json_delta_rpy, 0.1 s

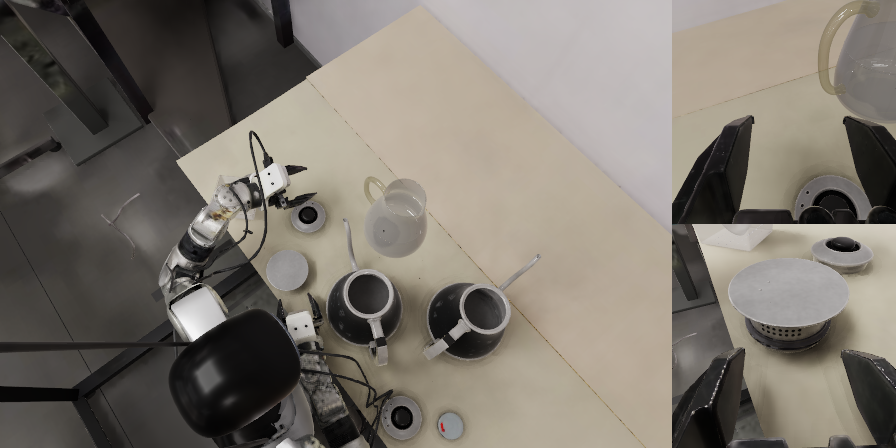R 143 115 32, 33 89 -32, 94 -35 -1, 55. L 295 279 146, 93 -18 -33, -25 -95 -18, 50. Camera 102 -88 996, 21 29 -94, 81 -59 0

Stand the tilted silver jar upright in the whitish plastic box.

{"right": {"grip": 0.67}, "left": {"position": {"x": -8.1, "y": 4.5, "z": 3.5}, "rotation": {"roll": 0.5, "pitch": 1.6, "yaw": -0.1}, "grip": 0.74}}
